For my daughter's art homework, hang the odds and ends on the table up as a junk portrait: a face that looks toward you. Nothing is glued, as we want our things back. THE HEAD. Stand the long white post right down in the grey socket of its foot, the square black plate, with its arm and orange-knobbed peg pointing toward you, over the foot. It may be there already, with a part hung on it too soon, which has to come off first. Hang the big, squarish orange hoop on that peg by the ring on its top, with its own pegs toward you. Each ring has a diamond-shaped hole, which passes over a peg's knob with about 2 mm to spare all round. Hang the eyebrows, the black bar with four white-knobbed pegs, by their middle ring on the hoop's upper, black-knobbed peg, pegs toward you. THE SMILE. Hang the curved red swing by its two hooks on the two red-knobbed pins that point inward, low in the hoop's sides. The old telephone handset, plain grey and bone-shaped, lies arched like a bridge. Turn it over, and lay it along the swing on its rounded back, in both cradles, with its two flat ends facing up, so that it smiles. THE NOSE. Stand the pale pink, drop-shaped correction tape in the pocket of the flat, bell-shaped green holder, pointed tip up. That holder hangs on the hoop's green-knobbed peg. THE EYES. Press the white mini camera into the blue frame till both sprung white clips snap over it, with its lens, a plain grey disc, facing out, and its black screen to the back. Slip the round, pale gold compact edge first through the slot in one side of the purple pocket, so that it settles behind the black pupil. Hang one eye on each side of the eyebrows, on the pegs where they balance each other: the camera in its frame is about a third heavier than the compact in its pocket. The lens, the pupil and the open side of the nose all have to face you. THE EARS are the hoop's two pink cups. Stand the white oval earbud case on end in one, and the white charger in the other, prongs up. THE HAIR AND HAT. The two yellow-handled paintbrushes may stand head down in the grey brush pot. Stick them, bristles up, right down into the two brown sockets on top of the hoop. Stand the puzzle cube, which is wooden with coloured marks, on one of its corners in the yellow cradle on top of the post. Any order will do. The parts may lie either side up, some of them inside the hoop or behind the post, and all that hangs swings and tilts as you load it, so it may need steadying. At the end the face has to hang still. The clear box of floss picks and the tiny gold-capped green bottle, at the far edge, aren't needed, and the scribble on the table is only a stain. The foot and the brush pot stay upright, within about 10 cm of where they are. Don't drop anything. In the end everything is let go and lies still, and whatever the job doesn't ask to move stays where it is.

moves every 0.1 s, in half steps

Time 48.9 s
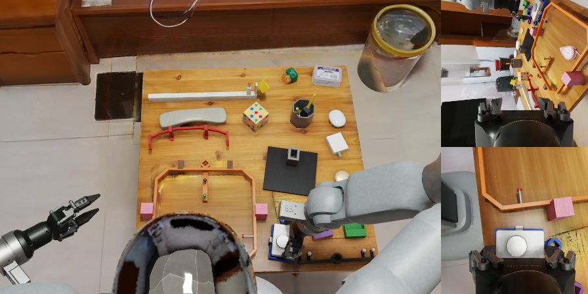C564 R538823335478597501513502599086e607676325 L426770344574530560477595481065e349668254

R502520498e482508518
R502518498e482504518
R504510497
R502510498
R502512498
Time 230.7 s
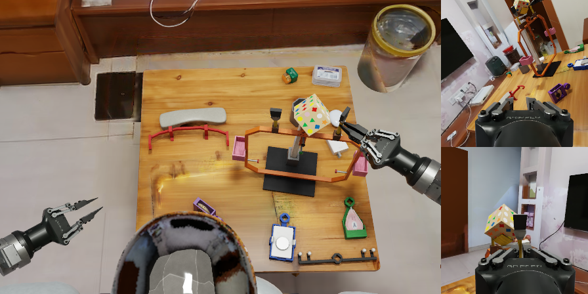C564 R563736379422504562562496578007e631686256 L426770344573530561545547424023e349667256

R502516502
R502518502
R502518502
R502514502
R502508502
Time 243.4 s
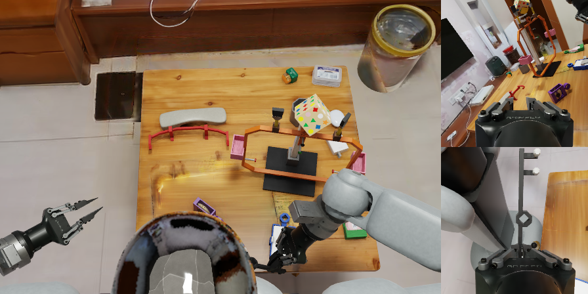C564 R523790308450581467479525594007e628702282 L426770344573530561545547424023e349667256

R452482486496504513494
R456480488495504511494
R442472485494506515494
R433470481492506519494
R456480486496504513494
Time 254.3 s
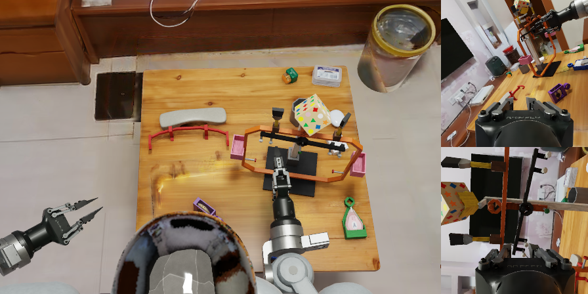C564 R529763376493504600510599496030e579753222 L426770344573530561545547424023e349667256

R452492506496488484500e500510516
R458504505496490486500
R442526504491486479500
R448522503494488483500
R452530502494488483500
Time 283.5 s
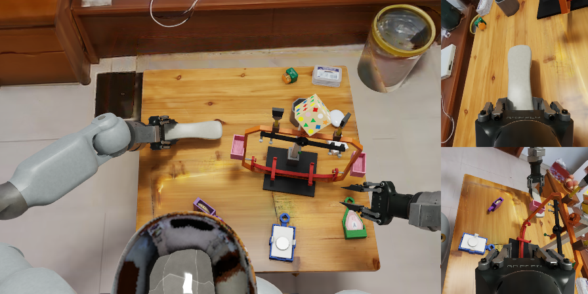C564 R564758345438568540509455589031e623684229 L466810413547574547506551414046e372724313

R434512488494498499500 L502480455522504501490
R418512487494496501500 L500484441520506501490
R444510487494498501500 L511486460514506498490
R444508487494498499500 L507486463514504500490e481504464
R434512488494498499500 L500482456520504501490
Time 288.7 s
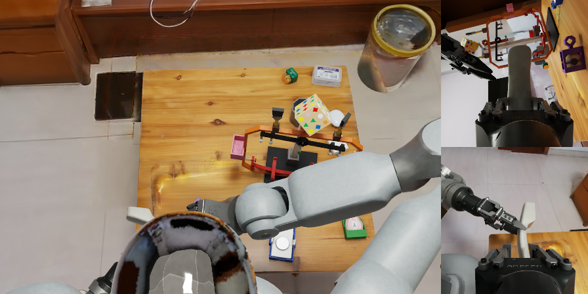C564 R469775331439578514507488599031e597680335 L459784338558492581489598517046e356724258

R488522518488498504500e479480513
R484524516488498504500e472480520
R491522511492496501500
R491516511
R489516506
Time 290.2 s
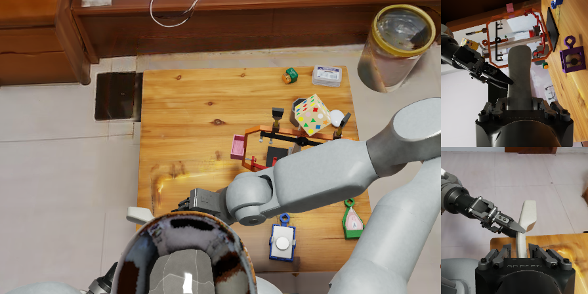C564 R464783334437577507505495600031e588678341 L459784338558492581489598518046e356724258

hold
hold
R498500500500500500468
R496502501500500500468
R498502500500500500480
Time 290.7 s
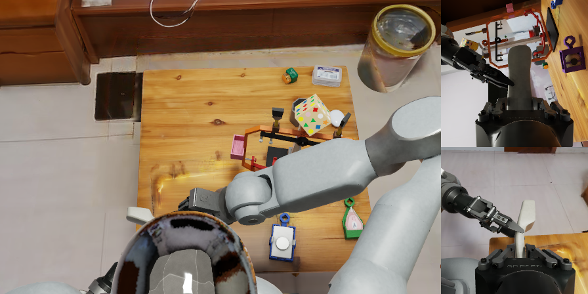C564 R463783335437578507506495600019e587678341 L459785338558492581488598518046e356724258

R498500498500500500481
R498500498500500500481
R498500498500500500481
hold
L500500500500500500514
L500500500500500500511
L500500500500500500509
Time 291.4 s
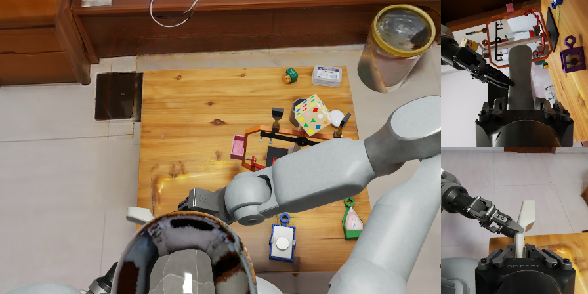C564 R463783335438578508506495600019e587678341 L459784338558492581489598518055e356724258

Le502502488
Le502502488
L498504498
hold
hold
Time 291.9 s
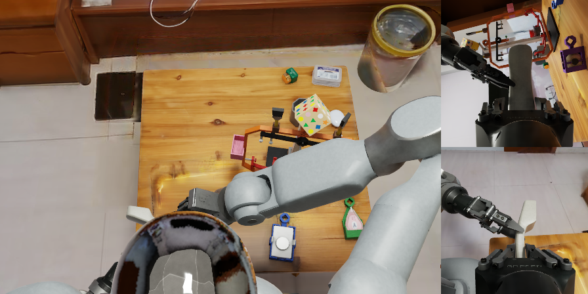C564 R463783335437578507506495600018e587678341 L459784338558492581489598518056e356724256

hold
hold
L488502485
L478504471
L469508460
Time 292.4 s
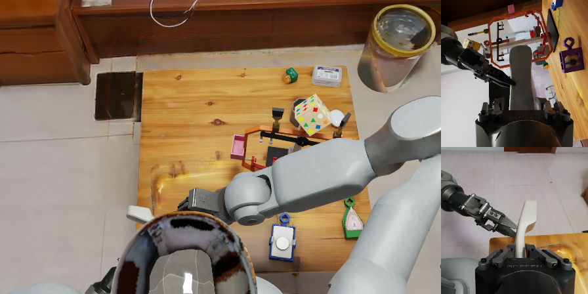C564 R463783335437578508506495600018e587678341 L456784334558492581489598518056e355721256

L468506458e496480468
L461490465499508508500e480444484
L452470476496514515500
R515504504508500499490 L451452498498518518500
R530510510514502498490 L457446510498518518500
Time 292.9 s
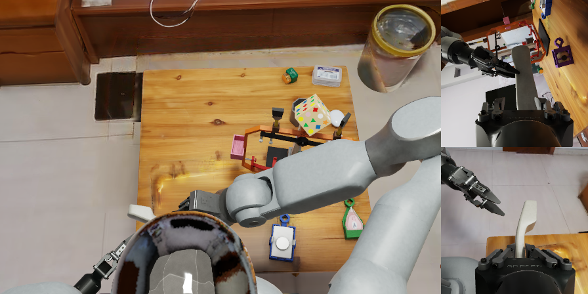C564 R465784336438577511506491599018e588678341 L445779328566501575480596517056e349702260

R527508503510502497490 L471462512500512512500
R539512509518504496490 L474468514500512512500
R557516519529504494490 L462468521498514518500
R545516506518502496490 L472474518500510514500
R545516502516502496490 L480480517499508510500
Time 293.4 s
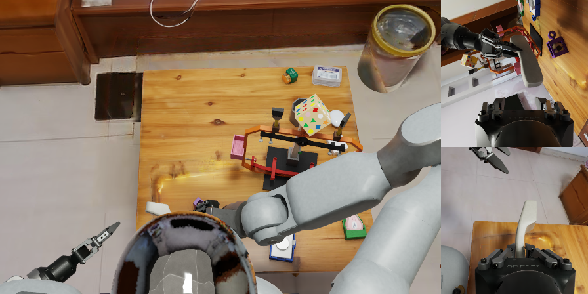C564 R475787340441576527507472596018e592679338 L437772332573510568469593519056e347681273

R559518517528504494490 L473482524500510512500
R549520506519504493490 L477486521502508512500
R549520504518504496490 L479490521501506510500
R559518517528504494490 L475492525500506512500
R551522505517504494490 L479492523502506512500
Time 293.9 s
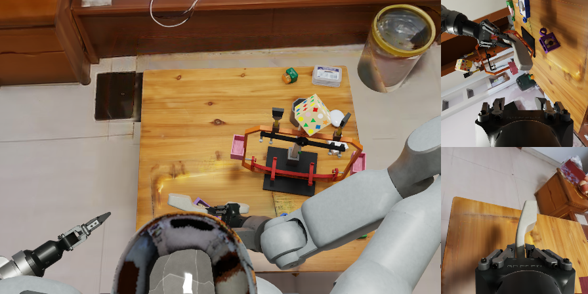C564 R488790344445570546509450586018e597682335 L431769337576518563461590521056e349669280

R549522504520504495490 L484496518501504510500
R561520518529506494490 L484500518499504510500
R553526505517504494490 L488498516499502508500
R552522511519504493490 L490498513501500508500
R561520522529506494490 L492500513499500508500
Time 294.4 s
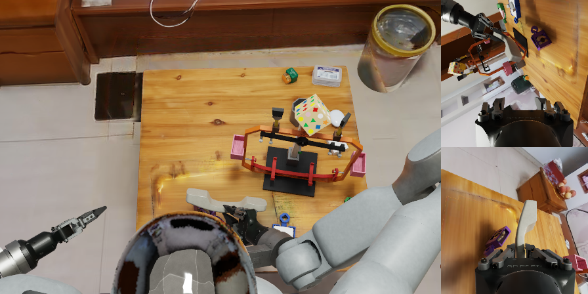C564 R500793348449559563509431572018e599689333 L428770341575525561455587521056e351663282

R554526511519504493490 L493500511499502506500
R554526511519504493490e500526498 L495498511501502506500
R561518522529506494490e503538492 L493500511501500506500e501490490
R552526509519504493490 L495496509e500492486
R554526511519504493490 L497498504500500502500
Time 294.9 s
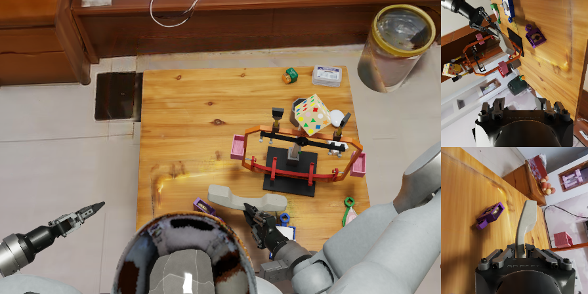C564 R512798352454546575509418556018e601698330 L427769343574528561451584522056e352660282

R561520522531504492490 L497500504499502504500
R554524513521504491490e527542462 L497500504
R554524511521504493490e536542451 L499498506
R566518524529506494490 L499500504501500504500
R556524515521506493490 L497498504
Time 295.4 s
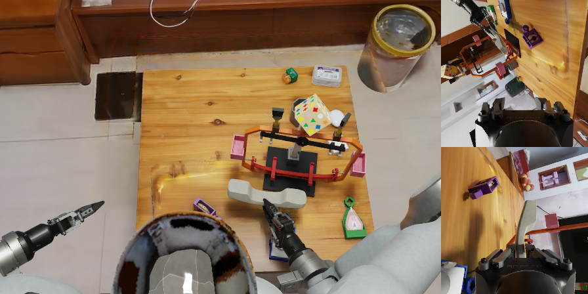C564 R526802356458530586506407535018e607709321 L426770344574530560449583521056e352659282

R550520516521504493490e529538448 L498496502e498500484
R549516518524504495490e534542435 Le495504480
R563524518521508493490
R534512510514504496490
R525510509512502496490e517518461
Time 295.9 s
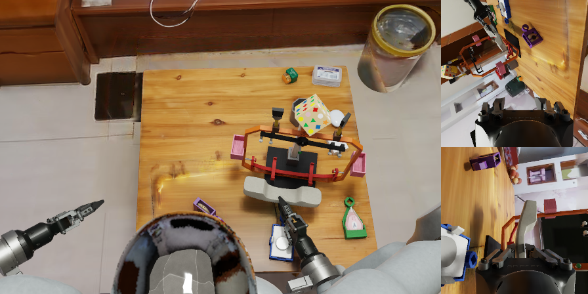C564 R535804359461516591503402519018e611717312 L426769344574530560448583522056e352659280

R523506509512500498490e520520453
R538512509509504495490
R527508509510504497490
R519506508510502497490e510516468
R513508504506500497490e515514460 Le496504486
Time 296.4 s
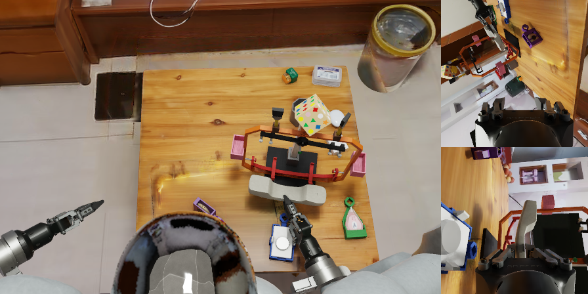C564 R539806361462509592502401510018e613722304 L426770344574531560448583521056e352659280

R521506505504504497490 Le496504486
R519504506506502499490
R515502504506500499490
R511504505506500497490e509512464
R504502503e510510466
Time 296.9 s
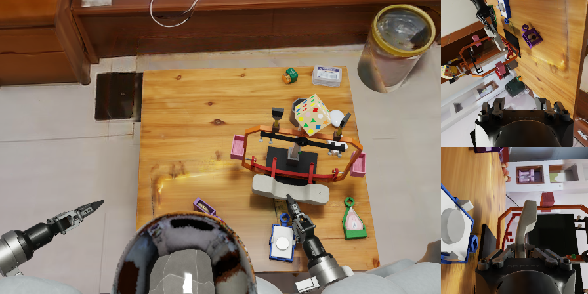C564 R542807361462505592501400506018e615724299 L426770344574531560448583521056e351659278

R514504502
R506502501
R504500501
R504500501
R504500501
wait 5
R501502508498500498490
R502502514493498495490
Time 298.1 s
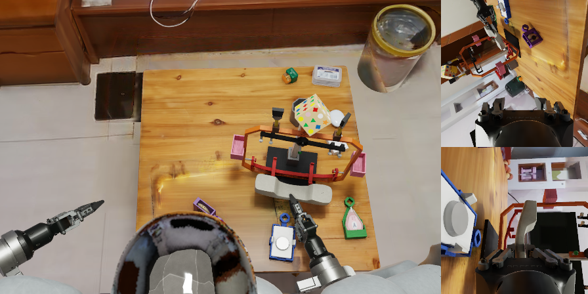C564 R543808363463507593499400508018e616723297 L426770344574531560448583521056e351659278

R502498518493498493490
R500494518495498495490e514484484
R499496524e512492480
R506496531
R502498534
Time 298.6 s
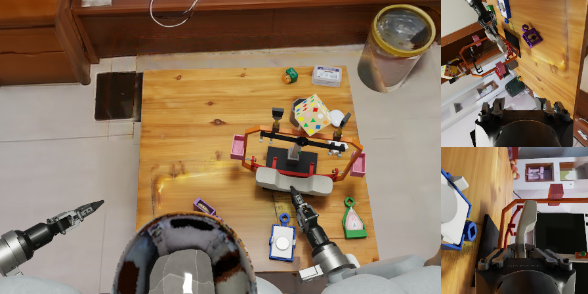C564 R544808369462512592496401511018e618720296 L426770344574531560448583521056e351659278

R503496538
R501496540
R501496540
R501496538e500502498
R503494536e501502496
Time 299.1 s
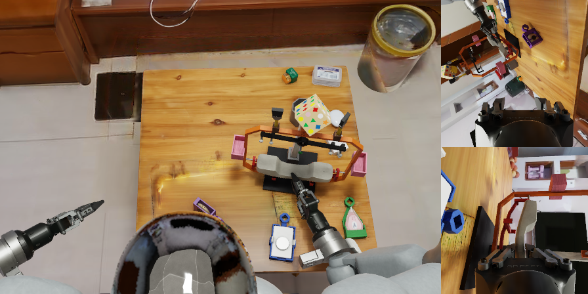C564 R545807378462512592496401511018e618720297 L426770344574531560448583521056e351659278

R505496522
R503500508
R498498502
R496508501
R496514501
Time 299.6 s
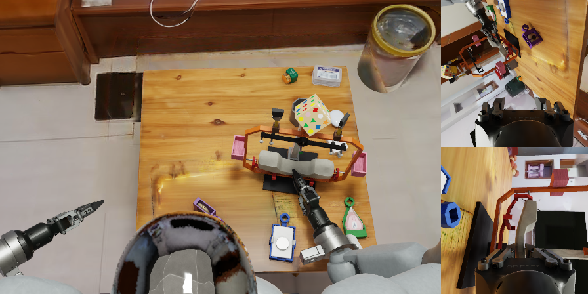C564 R546808380463511592495401510018e617720297 L426770344574531560448583521056e351659278

R496518499
R496510499
R496508501
R496510501
R496512499
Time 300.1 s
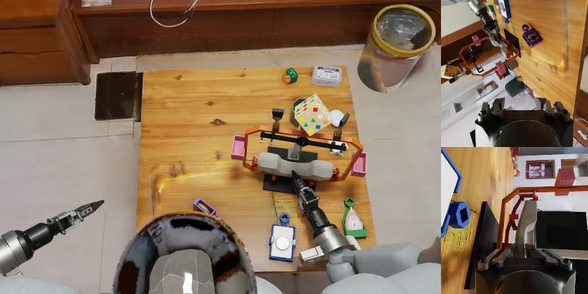C564 R546811380463511592495401510018e616722298 L426770344574531560448583521056e351659278

R496512497
R496510499
R496506499
R496504499
R496502499
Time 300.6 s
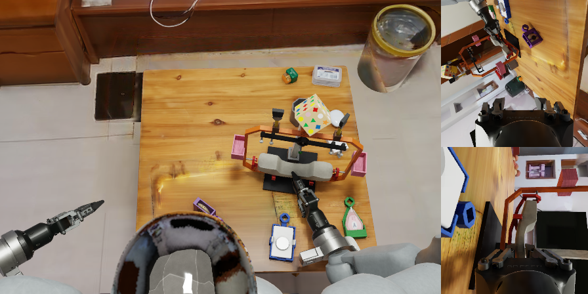C564 R546812380462511592495401510018e615723298 L426770344574531560448583521056e351659278

R496502499
R496502499
R496502499
R496502499
R496502499
R496502499
R498502498
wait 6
R499502496500500500515
R501502496500500500515
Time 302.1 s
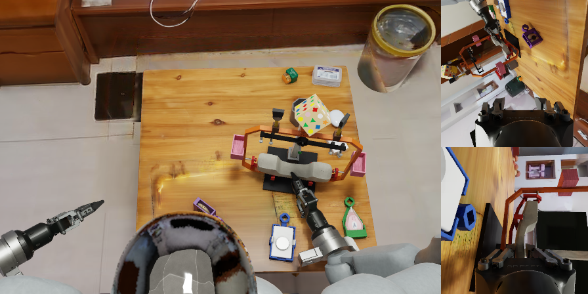C564 R546812380462511592496401510019e615724298 L426770344574531560448583521056e351659278

R502500498500500500513
hold
R502496502
hold
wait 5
R506496483 L514512502503504508528
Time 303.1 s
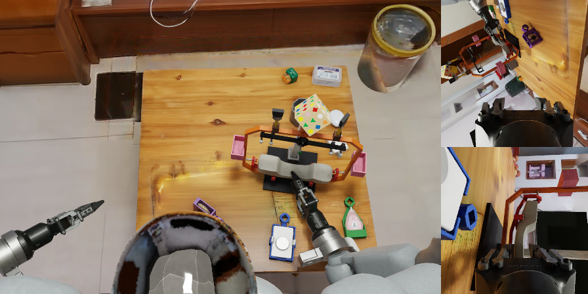C564 R546812379462511592496401510032e616723298 L426770344574532560447582522060e351660278

R513496464 L531522504504506516528
R524492454494500503500 L549528508507508521519
R530486452491500505500 L562534508507512525505
R524484469492500503500 L547522506506508517500
R528472480485500508500 L545520506506508517500
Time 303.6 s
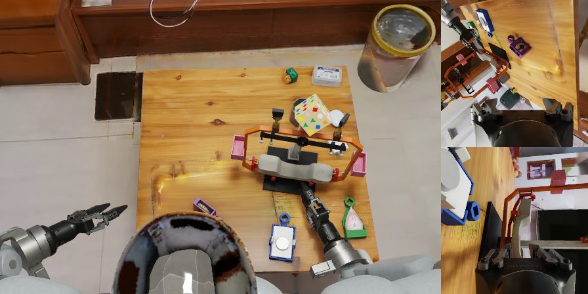C564 R552809370462515591499401516032e621716291 L437779346571543556434569531083e349666277

R538454485478500515500 L553534507507510523500
R541456489481502511500e537432443 L551524507506508517500
R537456487481502511500e532432433 L549524506505508520500
R538450485478502515500 L555534507505512526500
R539454491483502512500 L551520507506510517500
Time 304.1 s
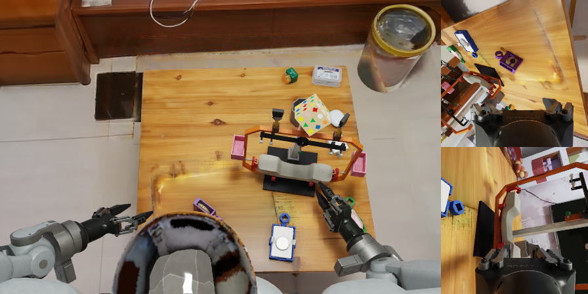C564 R562799366460529587511407536032e629697276 L449788347565556552424551540083e347681272

R537452491481502513500 L547522508508508517500
R543450486476502515500 L552530509509510523500
R541450493483502510500 L546520510506506517500
R539452493483502510500 L542516513506506515500
R543448486478502515500 L546526510507508521500
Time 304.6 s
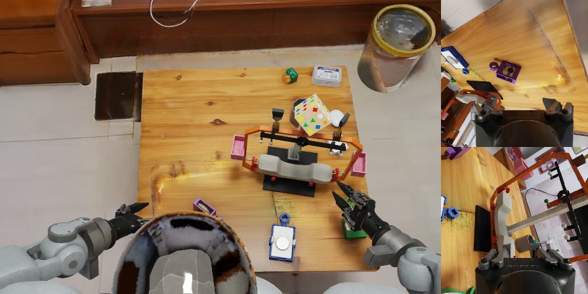C564 R570790362456540581520417552032e631684260 L459795348558564550420535548083e348703264

R541452493485502510500 L541520505504506516500
R539454493483502510500 L539518505504508514500
R543452486478502515500 L537524507507508519500
R543452492485502510500 L535520506504506514500
R543456492483500510500e488468469 L533520504504506512500
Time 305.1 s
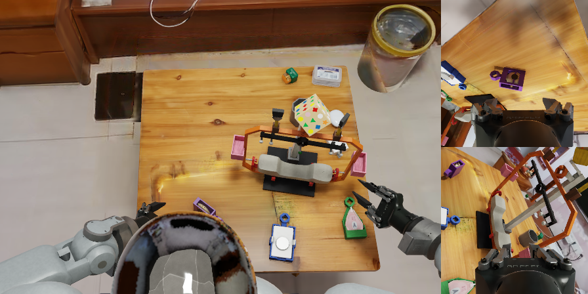C564 R581777358451549572532433567032e627674243 L470801349551571550419519556083e357726264

R547452488477500513500e486466472 L529524506504506516500
R547462490481502509500 L528520500502504512500
R547460490481502509500 L523516505503504510500
R548456484476502513500 L523520505504506512500
R547460490483502508500 L521516503501504510500e518522530
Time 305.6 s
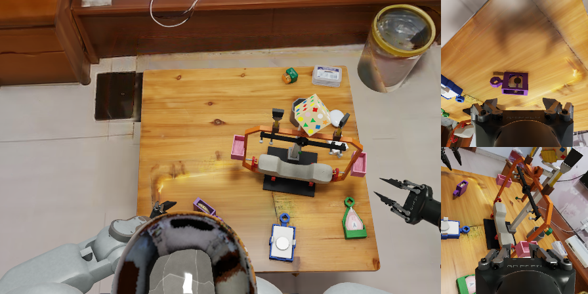C564 R591766354445556561539452579032e625669237 L477806350545575549420508560083e364737267

R545462490483502508500 L516512502501502508500e513514535
R543460486479500511500 L514512502503504508500
R549462490483502508500 L514512500501504506500
R532480496490502503500 L506508501
R526486497490502503500 L504504503500500502500e499494526
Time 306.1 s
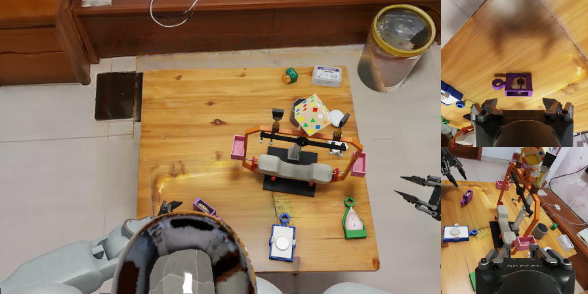C564 R599758351440560553543467584032e624667236 L480808351542576549421504562083e366740272

R519482493489500506500 L502504502e496490531
R524482497491502505500 L500504502503500504500
R518486498493502505500 L500504500
R516492496494500503500 L502504500e496492519
R512494498494500503500 Le495488525
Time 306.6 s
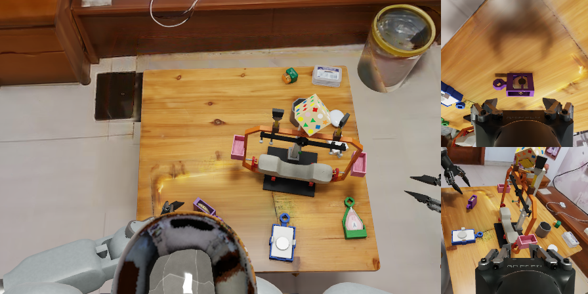C564 R602753350438561549544475586032e624668237 L481809351541576550421502562083e366739277

R510494499 L496504503
R508494499496500503500 L500504500
R510494497494500503500
R510494499 Le497492521
R508496501 Le497488525
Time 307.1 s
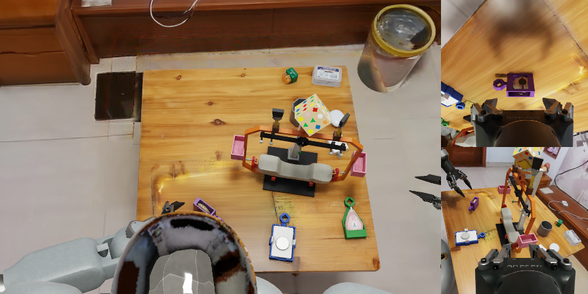C564 R604752349437561547545479587032e624668237 L481809351541576550421502562083e366738280

L496502503
hold
hold
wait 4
L507514509500502502500
L513528519
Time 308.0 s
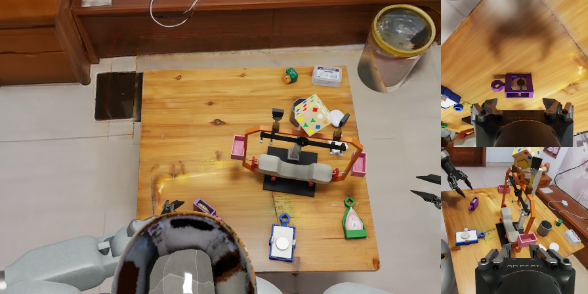C564 R605752349437561547545479587032e625668237 L481811352541577550422501562083e366738282

L517534522
L513532521
L512524517e514508528
L507514509e506498528
L507510507
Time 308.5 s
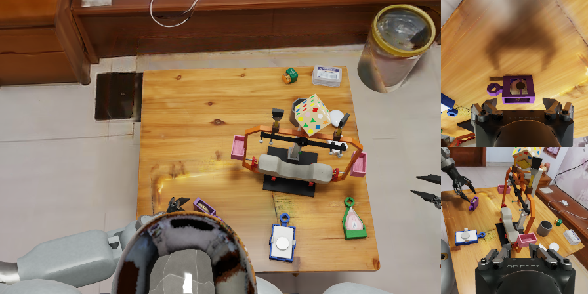C564 R605752349437561547545479587032e625668237 L484817356540577550422501562083e369740287

L509512507
L509512507
L507510505
L507508505e507500519
L509508505e507498521
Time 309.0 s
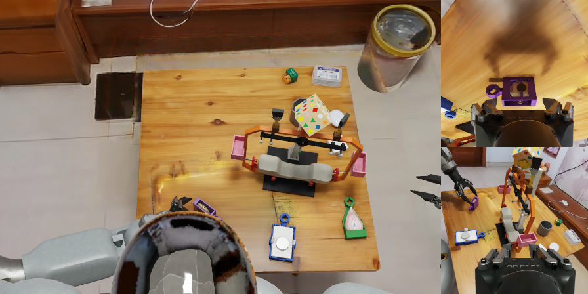C564 R605752349437561547545479587032e625668237 L485819358541577550422501562083e371741289

L507508507
L507506505
L504502501
L504500499
L504500499
L504500499
L504498499
L506498497
L506498497
L504498497
L504498499
L504498499
L504500497
L504498497
L504498497
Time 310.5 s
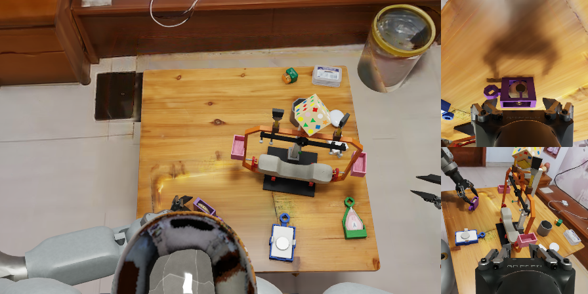C564 R605752349437561547545479587032e625668237 L486821359540577550422501562083e371741290

L506498497498500500460
L506498497498500500460
L506496501500500500460
L504496503502500500460
L504496503502500500460
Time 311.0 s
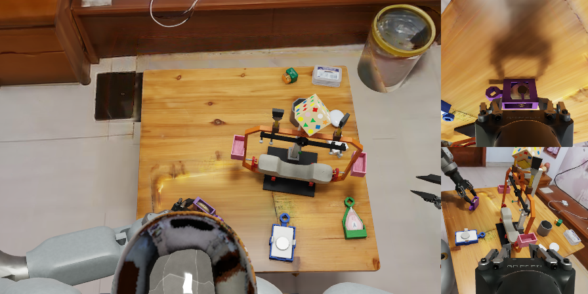C564 R605752349437561547545479587032e625668237 L486821358540577549422501562063e372742290

L504496501500500500460
L504496499
L504496501
L504496501
L504496501
L504496501
L504496501
L504496501
L502496502
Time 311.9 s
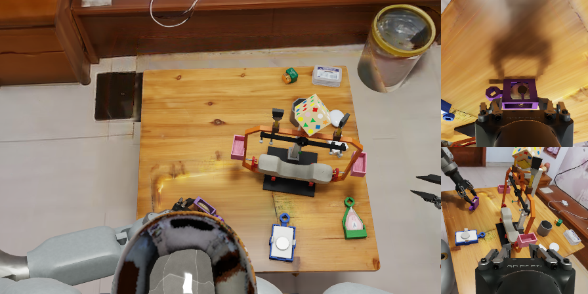C564 R605752349437561547545479587032e625668237 L486821358540578549422501562063e372742291

hold
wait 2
L500478500
L500456500
L519446506499498490490
L539450507495496480490
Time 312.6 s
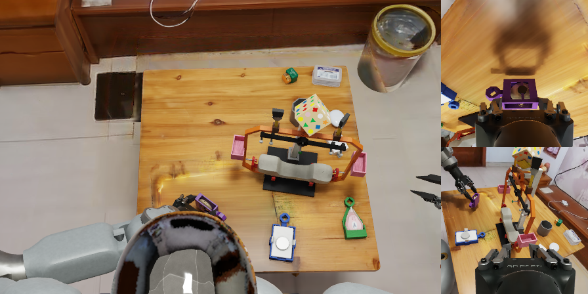C564 R605752349437561547545479587032e625668237 L489813358542577548421505561063e372741291

L556462509490494473490e510504515
L568470511488492469490e518512516
L542486511493494481490
L541490509491494479490
L556486511486490472490
